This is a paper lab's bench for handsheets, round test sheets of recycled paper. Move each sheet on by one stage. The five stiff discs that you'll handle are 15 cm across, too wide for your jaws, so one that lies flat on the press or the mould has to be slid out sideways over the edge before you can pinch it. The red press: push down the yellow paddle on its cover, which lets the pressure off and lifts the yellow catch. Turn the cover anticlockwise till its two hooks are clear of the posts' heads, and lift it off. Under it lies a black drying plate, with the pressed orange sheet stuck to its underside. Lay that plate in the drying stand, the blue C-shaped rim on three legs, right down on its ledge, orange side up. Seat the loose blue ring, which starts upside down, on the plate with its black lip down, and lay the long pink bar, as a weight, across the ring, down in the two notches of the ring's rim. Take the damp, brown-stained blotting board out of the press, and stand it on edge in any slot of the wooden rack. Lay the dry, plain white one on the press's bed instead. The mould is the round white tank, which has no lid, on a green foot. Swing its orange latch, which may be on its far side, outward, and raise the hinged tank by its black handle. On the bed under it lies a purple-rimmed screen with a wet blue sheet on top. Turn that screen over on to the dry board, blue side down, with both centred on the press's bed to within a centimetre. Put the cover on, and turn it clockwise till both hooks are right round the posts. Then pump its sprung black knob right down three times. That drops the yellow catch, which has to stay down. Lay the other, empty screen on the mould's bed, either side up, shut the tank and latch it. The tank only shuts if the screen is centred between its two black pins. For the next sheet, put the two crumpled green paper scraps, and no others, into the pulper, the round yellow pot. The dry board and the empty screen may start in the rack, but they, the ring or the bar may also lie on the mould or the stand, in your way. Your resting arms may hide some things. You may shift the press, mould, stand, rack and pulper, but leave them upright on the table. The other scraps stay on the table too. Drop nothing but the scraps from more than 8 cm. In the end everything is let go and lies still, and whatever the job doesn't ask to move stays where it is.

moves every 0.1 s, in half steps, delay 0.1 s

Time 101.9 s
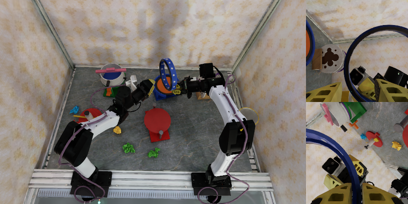C560 R527687377411543516521570432006 L506683383574504568514401491034

R523524548542494461494 L371574493520472600500
R531538569555496446494 L367586494515474607500
R538556580560494436494 L364592490509478610500
R545568582561494427494 L362594486504482612500
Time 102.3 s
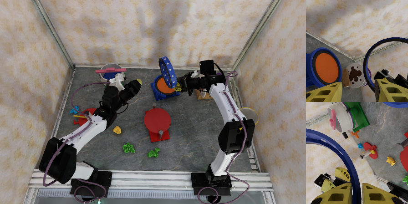C560 R529687383417550524534580451006 L487680382559514580549416478034

R547568586560490421494 L361596482496486615500
R545564586560488419494 L363594480492490615500
R546558592560486415494 L363590478486494616500
R550556591557486414494 L363578476482498614500
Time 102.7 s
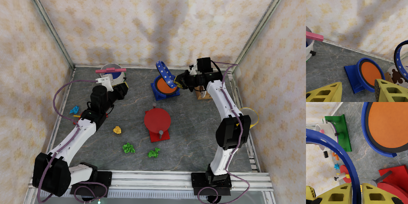C560 R534695393434566537562575477006 L466684381539531587583448481034

R552552597557484412494 L383562478480504601500
R555548601555484410494 L401548478481506586500
R555544605553484406494 L439542478482508562500
R555540605550484404494 L468538481482508542500
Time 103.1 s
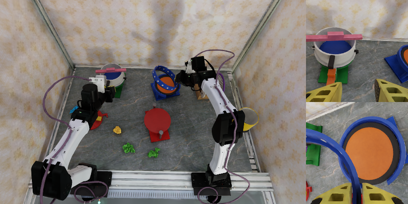C560 R539704403457576549588548502006 L448689380520545587598484486034

R552550597543486411494 L486532483485508528500
R551560589538488418494 L491524487488506519500
R543558568528496441494 L491522489490504517500
R533554549520502462494 L491522491490504515500
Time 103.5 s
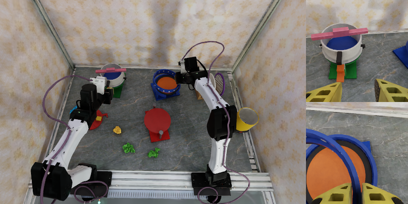C560 R543713413479578559597511520006 L446691379517549585598493484034

R525540530512506477494 L493518493491502511500
R519528524509508485494 L493514495493502507500
R514518521507510489494 L496512496494500505500
R512520517503510492494 L498508498
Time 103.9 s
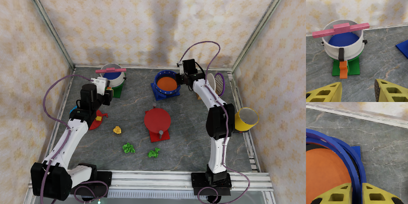C560 R545716416485576563597501523006 L445692378516553584598498482034

R513522513501510492494 L500506500
R511524513501510492494
R511522511501508494494 L502502502
R507516507500506496494
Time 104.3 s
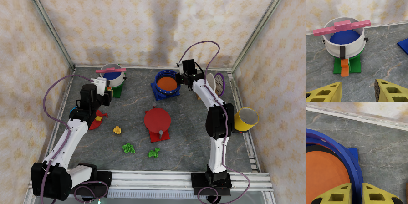C560 R546717418487576564598498521006 L445693377515554583598499483034

R504506504
R502500502
R500496502
R498494500
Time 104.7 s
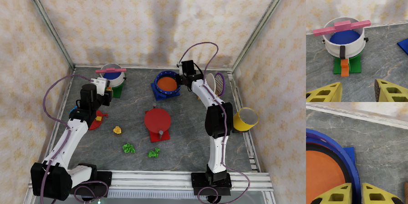C560 R547719418490576564598496520006 L445693377515554583598499483034

R498494500
R498494500
R498494500
R498494500
R498494500
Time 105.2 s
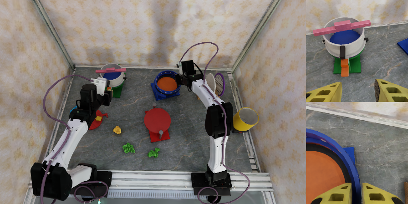C560 R547719418490576564598496519006 L445693377515554583598499483034

R498494500
R498494500
R498494500
R498496500
R498494500
R498496500
R498496500
R498496500
R496498500498500498494
R496500500494500499494
R494506499490500497494
R495522494484500498494
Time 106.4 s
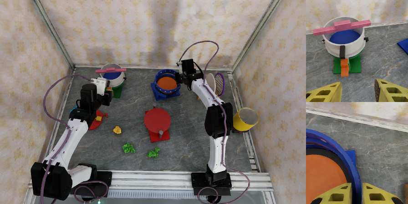C560 R546716419490575565598497519006 L445693378515554583598499483034

R499536488481500496494
R502540484483502496494
R504536481486502497494
R505528485490500497494
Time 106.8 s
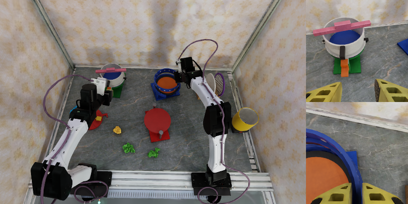C560 R545717420490577563598497520006 L445693378515554583598499483034

R505526487490500497494
R505526489492500497494
R505530489492500497494
R503532494494500499494
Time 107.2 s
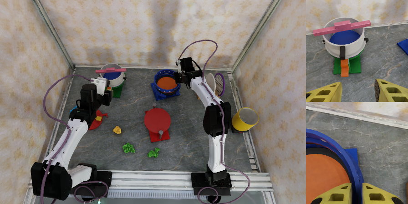C560 R545718419490578562598497519006 L445693378515554583598499483034

R503532494
R503536494
R504534496
R502526498
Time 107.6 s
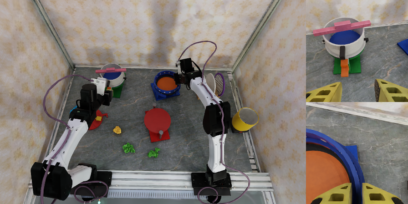C560 R545720418490580560598497520006 L445693378515554583598499483034

R502516502
R502512502
R502512502
R502512502
